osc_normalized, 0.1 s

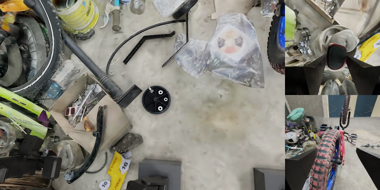R 360 -187 548, 98 2 -21, 1 -100 -2, 86. L 62 556 160, -1 -6 -100, -8 -99 6, 39. Camera 179 96 743, 18 24 -95, 4 -97 -23

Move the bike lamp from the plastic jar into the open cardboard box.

[0.000, 0.000, 0.000, 0.000, 0.000, 0.000, -0.99, 0.000, -0.001, 0.038, 0.000, 0.000, 0.000, 0.21]
